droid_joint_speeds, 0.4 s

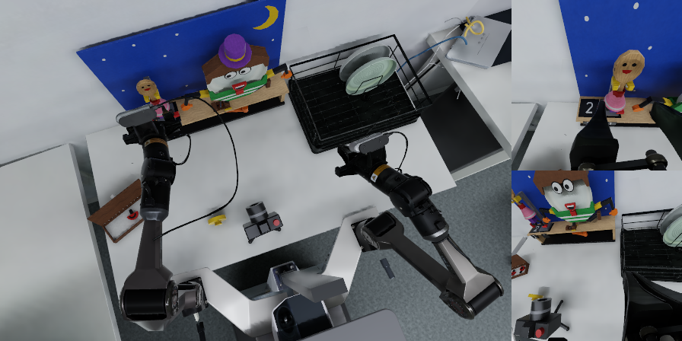R joints 15 39 -44 0 46 13, 223 -233 283, 77 21 -60, 13 -98 -18, 0. L joints -17 86 -78 34 29 -40, 460 217 324, 88 1 -47, 1 -100 1, 66. Camera 23 72 1080, 26 -8 -96, -32 -95 0

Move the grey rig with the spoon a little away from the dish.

[-0.26, -0.21, 0.21, -0.02, -0.19, -0.21, 1.00, 0.01, 0.20, -0.27, -0.10, 0.05, 0.11, 0.37]
